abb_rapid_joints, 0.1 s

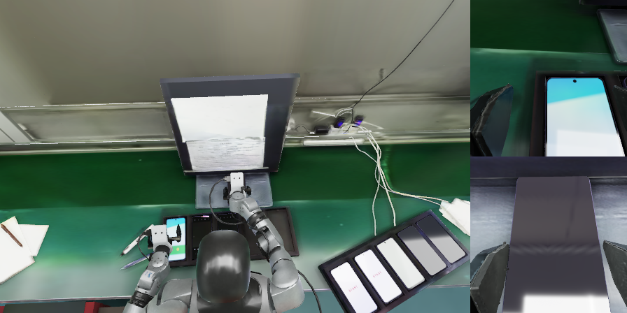R joints -64 -2 23 42 54 39 -41, 432 -17 36, 71 3 -70, 3 -100 0, 75. L joints 25 49 9 -40 -54 23 26, 256 242 75, 91 7 -42, 7 -100 0, 79. Camera -113 -19 1086, 56 1 -83, -1 -100 -2
T_ROB_R: MoveAbsJ [-63.9,-2.0,23.1,42.4,53.5,38.7,-40.6], vmax, fine, tool0;
T_ROB_R: g_MoveTo 75.4;
T_ROB_L: MoveAbsJ [24.6,49.2,9.0,-39.7,-53.9,22.5,26.1], vmax, fine, tool0;
T_ROB_L: g_MoveTo 79.3;

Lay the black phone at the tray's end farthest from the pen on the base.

T_ROB_R: MoveAbsJ [-60.3,-1.8,25.5,40.3,50.8,34.3,-39.6], vmax, fine, tool0;
T_ROB_R: g_MoveTo 34.7;
T_ROB_L: g_MoveTo 79.8;
